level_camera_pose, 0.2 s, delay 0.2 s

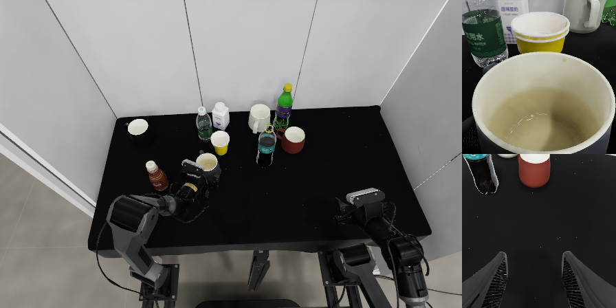R 315 746 301, -18 59 79, 97 -4 25, 43. L -114 905 501, 36 40 84, 92 0 -39, 91. Camera 965, -2 85 53, 100 3 0
R579686325482559579597496525043 L472726375536540584592500461091

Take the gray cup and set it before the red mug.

R569679338473566570591494540040 L478713369549536580585501448051
